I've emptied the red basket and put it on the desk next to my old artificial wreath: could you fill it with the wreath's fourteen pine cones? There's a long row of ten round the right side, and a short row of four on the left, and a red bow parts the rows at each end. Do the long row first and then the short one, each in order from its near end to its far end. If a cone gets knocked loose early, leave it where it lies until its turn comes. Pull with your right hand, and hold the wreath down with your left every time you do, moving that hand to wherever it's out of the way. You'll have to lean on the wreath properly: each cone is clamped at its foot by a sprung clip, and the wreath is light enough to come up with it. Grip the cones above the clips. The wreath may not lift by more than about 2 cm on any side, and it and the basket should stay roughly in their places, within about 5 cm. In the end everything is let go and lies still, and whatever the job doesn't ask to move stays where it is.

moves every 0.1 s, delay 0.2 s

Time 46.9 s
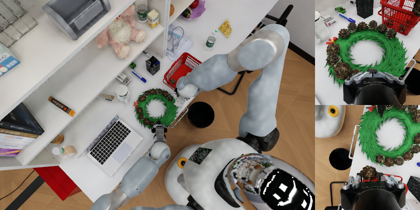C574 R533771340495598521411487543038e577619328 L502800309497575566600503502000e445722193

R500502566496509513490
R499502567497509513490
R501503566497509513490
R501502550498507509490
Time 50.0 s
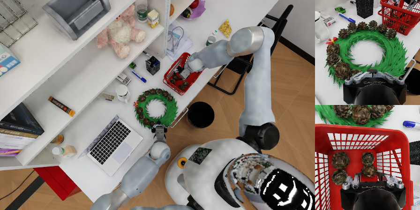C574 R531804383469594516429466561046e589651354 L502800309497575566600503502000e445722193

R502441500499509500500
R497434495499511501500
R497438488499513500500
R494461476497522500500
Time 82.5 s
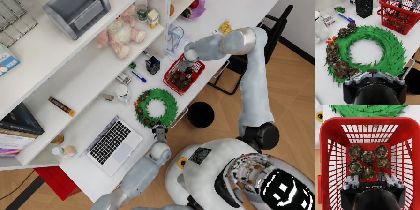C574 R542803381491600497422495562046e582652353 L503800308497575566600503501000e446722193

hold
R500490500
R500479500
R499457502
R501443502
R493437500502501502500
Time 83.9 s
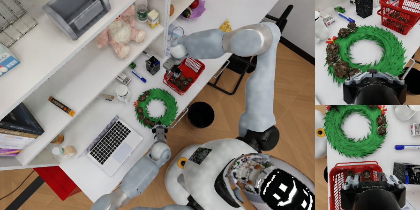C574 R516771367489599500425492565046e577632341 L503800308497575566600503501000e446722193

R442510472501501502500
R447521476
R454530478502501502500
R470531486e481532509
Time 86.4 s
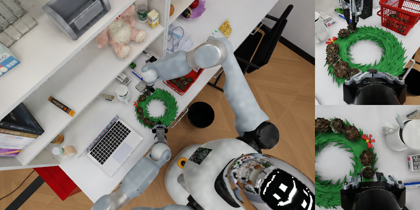C574 R482795350486599503427487567035e553656344 L503800308497574567600503501000e446722192

R499500500500500500487 L499508496
R499500500500500500487 L499508496
R500494500 L499508496
R500487500 L499508496
R499479500 L499508496
R500477500 L499508496
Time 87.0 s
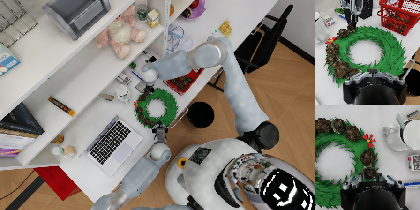C574 R482794350486599503427488567032e554655344 L503800308497574567600503501000e446722192

R506467500e518482501 L499506497
R511456501499500498490e523475500 L499503498
R527456511496498495490 L499501499
R543463518494497493490 L499499500
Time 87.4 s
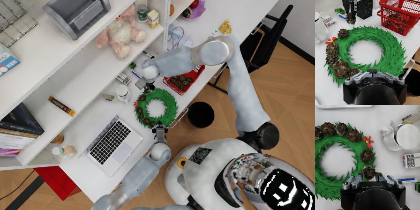C574 R483783351486599503427488567032e558648344 L503800308497574567600503501000e446722192

R556477529495499492490
R558485529495499492490
R561494528496499493490
R561499530496499494490
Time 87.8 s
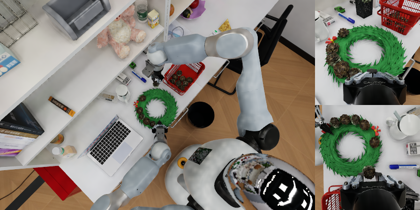C574 R500770359496600495424500565032e570640344 L503800308497575566600503501000e446722193

R562501527496499494490
R562502528496500494490
R561501527496500494490
R561502528496499494490
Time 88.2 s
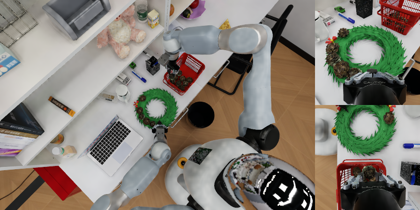C574 R524769370504599490423510563032e581640347 L503800308497575566600503501000e446722193

R560501527496499494490
R560501528496500494490
R546501521497500495490
R533502515498500496490e502502501
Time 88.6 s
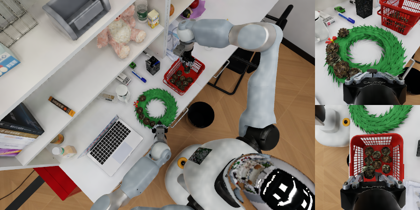C574 R548769381512598484422519560032e589642349 L503800308497575566600503501000e446722193

R516501505e497499499
R508500501
R502500498
R502500497
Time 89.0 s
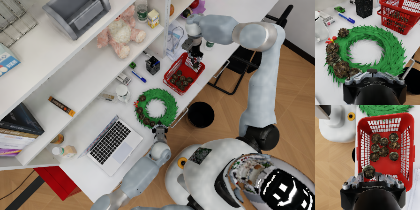C574 R558770387516597483423523560032e591643350 L503800308497575566600503501000e446722193

R501500497
R501500498
hold
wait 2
R501512499
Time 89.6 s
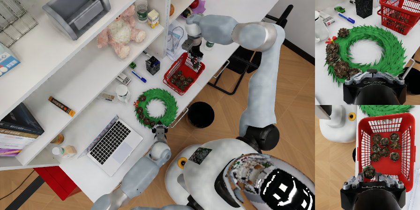C574 R558770387517597482423524559032e591644351 L503800308497575566600503501000e446722193

R501524500
R501546500
R499561501
R501560499
R501550499
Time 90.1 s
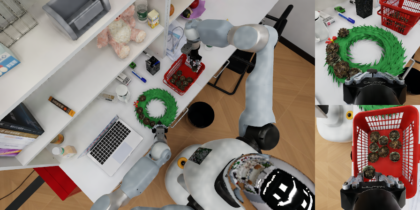C574 R558783387516597482423524560032e588650353 L503800308497575566600503501000e446722193

R498534501
R499525500
R497512502500501501514
R498504501500501501508
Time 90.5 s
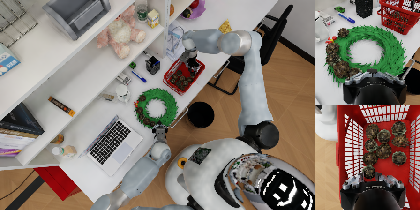C574 R559801386517597482423525559032e582662356 L503800308497575566600503501000e446722193

R498500502501500501506
hold
hold
hold
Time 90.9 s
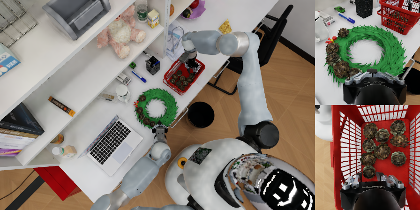C574 R559803386516597482423524560040e581664357 L503800308497575566600503501000e446722193

hold
hold
hold
hold
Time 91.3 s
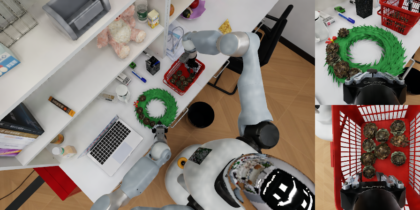C574 R559803387516597482423524560040e582663357 L503800308497575566600503501000e446722193

hold
R499489499
R499479499500501501500
R500458501500503502500
R502444500500504502500
R493438498501504503500
R487439492501505503500
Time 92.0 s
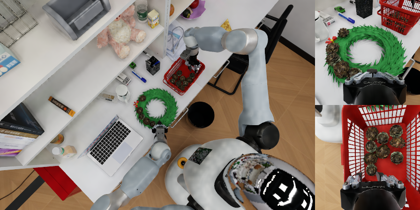C574 R559791387514597482425523562040e586656355 L503800308497575566600503501000e446722193

R468461481501507505500
R452482473502508506500
R444496466501507505507
R442497467501506505507
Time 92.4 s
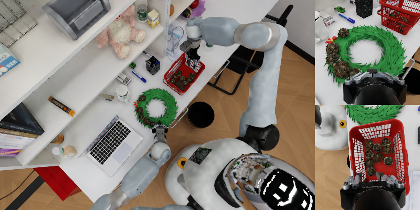C574 R550772383507598483430517569040e593643350 L503800308497575566600503501000e446722193

R443500467501506505508
R443501466501507505505
R443501466501507505506
R443500466501507506505
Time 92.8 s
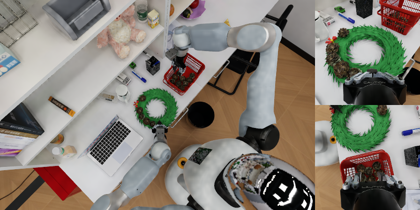C574 R526771371497599486437510577047e586641348 L503800308497575566600503501000e446722193

R443503466501507506506
R444505465501507505505
R444510465501507505500e466505493
R444514466501508506500e463506492
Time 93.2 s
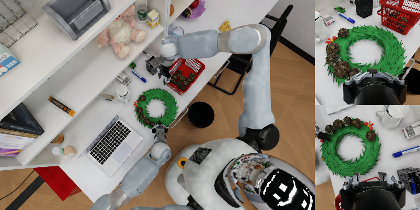C574 R503771359487599489447502585054e578641347 L503800308497575566600503501000e446722193

R451522470502508506500
R455528472501508505500
R471529478500505503500
R483526486500502502500e476513495
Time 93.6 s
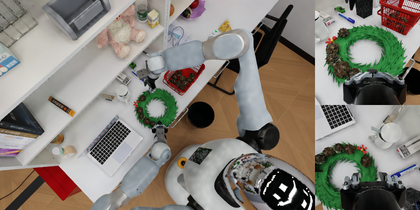C574 R481777347477597495459495591056e566645345 L503800308497575566600503501000e446722193

R493514495e485503494
R499506499
hold
hold
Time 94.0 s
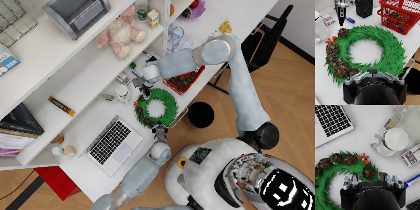C574 R474785342475597495462494592056e558650344 L503800308497575566600503501000e446722193

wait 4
R500506499 L499501500
R500512500 L499503499
R501519500 L499504499
R501521500 L499505498
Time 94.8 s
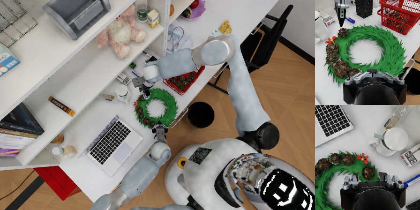C574 R474787342475597495462494592056e557651344 L503800308497575566600503501000e446722193

R501520500500500500495 L499507497
R500517500500500500495 L499508497
R500509501501500500463 L499508497
R500503501501500500465 L499508497
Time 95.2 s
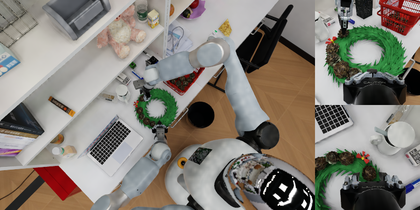C574 R474794342474597495462495592054e555655345 L503800308497574567600503501000e446722192

R500500501500500500475 L499508496
R500500500500500500482 L499508496
R500499500500500500482 L499508496
R500499500500500500482 L499508496
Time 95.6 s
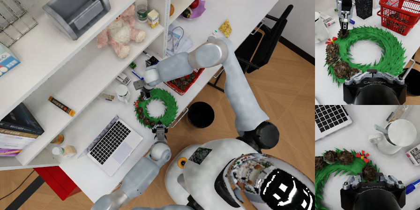C574 R474796342474597496462494592037e555657345 L503800308497574567600503501000e446722192

R500493500 L499508496
R500486500 L499508496
R500479500 L499508496
R499475499 L499508496
R505464504501499500490 L499506497
R511453509502497500490 L499503498
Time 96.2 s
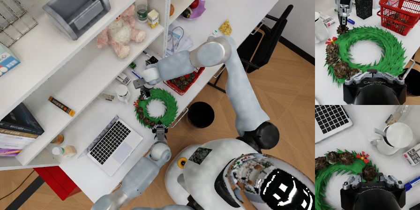C574 R474790343475597496462494592037e557652345 L503800308497574567600503501000e446722192

R527457525506493500490 L499501499
R542469536509490500490e532463492 L499499500
R553480540509490500490e535469494 L499490500
R554483541509490499490 L499480501
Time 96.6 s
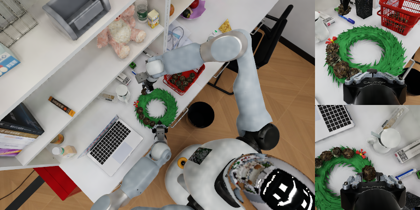C574 R481775349475597500455489588037e566641343 L503800308497575566600503501000e446722193

R555490541507492499490 L508472512501502503500
R553494541507493500490 L517467524501504507500
R555499542506493500490 L530478532499506508500
R554501542506493500490 L533488536499507509500
